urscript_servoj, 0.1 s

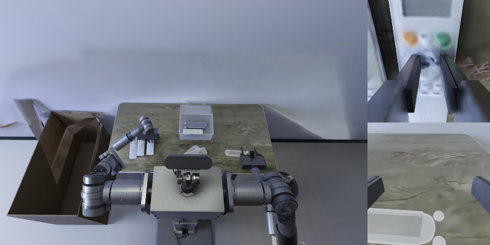R joints 61 -73 -76 -119 27 24 -6, 373 -428 84, 93 -2 -36, -1 -100 1, 80. L joints -120 -80 144 -102 -32 111 -64, 455 254 29, 0 0 -100, 5 -100 0, 16. Camera -195 18 1370, 52 0 -86, 0 -100 1
servoj([1.0659, -1.2701, -1.3259, -2.0834, 0.4688, 0.4257, -0.1041]) # right
rq_move(0) # right
servoj([-2.0997, -1.3928, 2.5088, -1.7874, -0.5635, 1.9347, -1.1084]) # left
rq_move(203) # left

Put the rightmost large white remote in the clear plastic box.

servoj([1.0684, -1.2703, -1.3228, -2.0890, 0.4704, 0.4325, -0.1031]) # right
servoj([-2.1025, -1.3990, 2.5094, -1.7802, -0.5646, 1.9365, -1.1088]) # left
rq_move(204) # left
